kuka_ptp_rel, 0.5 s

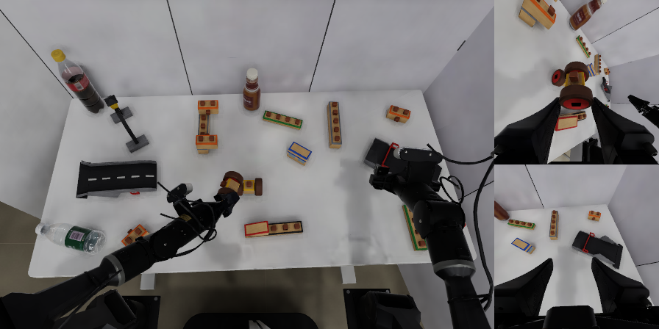R joints -8 58 -43 -2 32 1, 298 -344 180, 72 -9 -69, -13 -99 0, 67. L joints -47 70 -32 -60 -5 -7, 250 58 126, 60 -59 -54, 7 -64 77, 51. Camera 2 13 852, 43 -1 -90, -2 -100 0

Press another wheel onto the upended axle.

R: GRIP(67.6)
L: PTP_REL {A1 -9.68, A2 0.53, A3 3.80, A4 -8.15, A5 -3.56, A6 18.39}
L: GRIP(40.3)
